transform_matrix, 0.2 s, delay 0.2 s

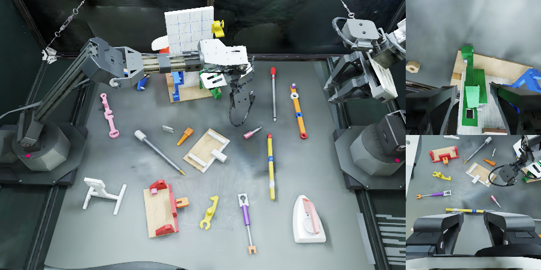R -4 -256 315, 0 60 -80, 100 0 -1, 26. L 233 -20 97, 43 25 -87, -49 87 1, 43. Camera -428 0 810, 54 2 -84, 2 -100 -1
right matrix: 0.003 1.000 -0.004 -0.004 0.802 0.000 0.597 -0.256 0.597 -0.005 -0.802 0.315; gripper: 0.026
left matrix: -0.757 -0.493 0.429 0.233 -0.426 0.870 0.248 -0.020 -0.495 0.005 -0.869 0.097; gripper: 0.043

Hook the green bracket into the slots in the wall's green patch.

right matrix: 0.004 1.000 -0.003 -0.004 0.802 -0.001 0.597 -0.256 0.597 -0.005 -0.802 0.315
left matrix: -0.757 -0.494 0.428 0.234 -0.423 0.869 0.256 -0.019 -0.498 0.013 -0.867 0.092; gripper: 0.044
